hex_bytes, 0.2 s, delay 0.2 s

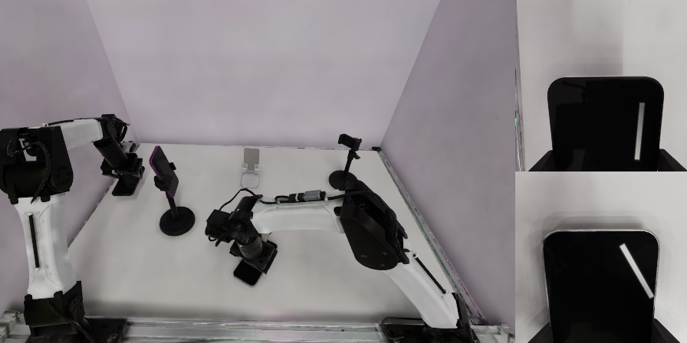R 6 658 374, 13 97 22, 86 0 -51, 71. L -450 601 661, -1 97 26, 100 0 3, 72. Camera 672, 1 66 75, 100 -2 0

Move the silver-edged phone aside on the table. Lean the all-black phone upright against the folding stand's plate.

800800800800800800B09800800800800800800AB9
